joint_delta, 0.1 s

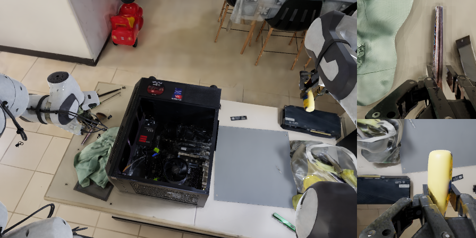R joints 15 8 -26 -99 7 105 -14, 593 -390 351, -1 6 -100, 0 100 6, 32. L joints 34 23 -18 -133 15 154 13, 504 429 25, 0 0 -100, 21 98 0, 23. Camera 56 -62 966, 51 10 -85, 19 -98 0

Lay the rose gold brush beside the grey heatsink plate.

R508479508444500539511468 L493503506501508504491509
